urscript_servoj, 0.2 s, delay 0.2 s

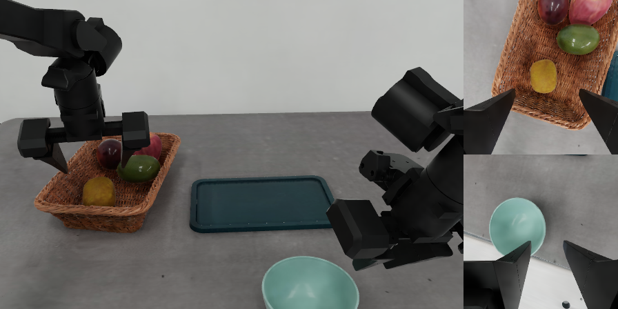R joints 36 57 41 -52 -5 23, 168 -164 104, 26 30 -92, 26 -94 -23, 42. L joints -14 106 85 -52 -8 -23, 406 224 114, 32 6 -94, 16 -99 -1, 86. Camera -210 29 458, 88 -5 -47, -5 -100 0
servoj([0.6271, 0.9931, 0.7131, -0.8997, -0.0878, 0.4089]) # right
rq_move(130) # right
servoj([-0.2530, 1.8461, 1.4837, -0.9013, -0.1448, -0.3968]) # left
rq_move(0) # left

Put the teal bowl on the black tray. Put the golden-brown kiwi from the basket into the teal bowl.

servoj([0.6647, 1.1379, 0.6010, -0.6424, -0.0684, 0.4519]) # right
servoj([-0.2320, 1.9660, 1.4145, -0.7211, -0.1445, -0.4033]) # left
